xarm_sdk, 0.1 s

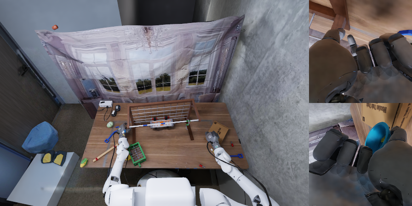R 495 -428 149, 44 -57 -69, -90 -29 -32, 60, tips -58 -135 232, -57 -212 233, -17 -147 130, 6 -146 128, 25 -145 122. L 674 312 59, 45 -37 -81, 63 77 0, 10, tips -73 155 215, -74 173 216, -37 148 124, -17 150 124, 3 154 118. Camera -89 39 1346, 63 2 -77, 0 -100 -3
right.set_servo_cartesian([495.2, -428.0, 149.5, -155.0, -40.1, -88.6])
right.set_gripper_position(534)
right.move_thumb(-57.6, -135.0, 231.8)
right.move_index(-56.5, -211.5, 233.2)
right.move_middle(-17.1, -147.4, 129.8)
right.move_ring(6.1, -146.4, 127.9)
right.move_little(24.9, -144.7, 121.9)
left.set_servo_cartesian([674.0, 311.5, 58.9, -179.9, 35.7, 140.8])
left.set_gripper_position(87)
left.move_thumb(-73.2, 155.4, 215.4)
left.move_index(-74.4, 172.6, 216.0)
left.move_middle(-36.6, 148.3, 124.4)
left.move_ring(-17.0, 150.3, 123.7)
left.move_little(2.9, 154.2, 117.8)

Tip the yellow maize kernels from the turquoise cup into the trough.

right.set_servo_cartesian([495.2, -427.9, 149.4, -155.0, -40.1, -88.6])
right.set_gripper_position(151)
right.move_index(-56.5, -211.4, 233.2)
left.set_servo_cartesian([674.6, 309.3, 58.9, -179.9, 35.8, 140.5])
left.set_gripper_position(80)
left.move_ring(-17.1, 150.4, 123.5)
